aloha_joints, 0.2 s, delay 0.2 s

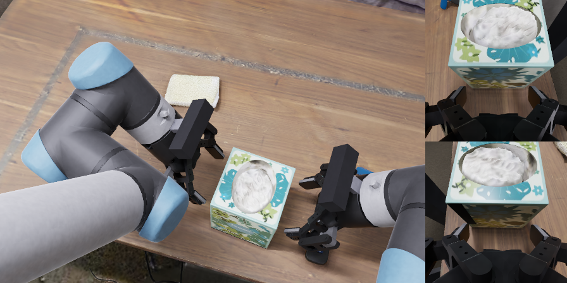R joints -195 -89 136 -131 -55 -101, 412 -78 90, 6 57 -82, 99 -11 0, 85. L joints -201 -79 130 -151 -123 71, 429 82 89, -6 -55 -83, -99 10 1, 85. Camera 150 -2 759, 46 13 -88, 26 -97 0
[-3.517, -1.372, 2.276, -2.644, -2.140, 1.246, 1.00, -3.412, -1.546, 2.374, -2.287, -0.964, -1.767, 1.00]

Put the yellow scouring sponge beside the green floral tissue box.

[-3.461, -1.291, 2.033, -2.401, -1.890, 1.212, 1.00, -3.597, -1.680, 2.283, -1.939, -0.997, -1.988, 1.00]
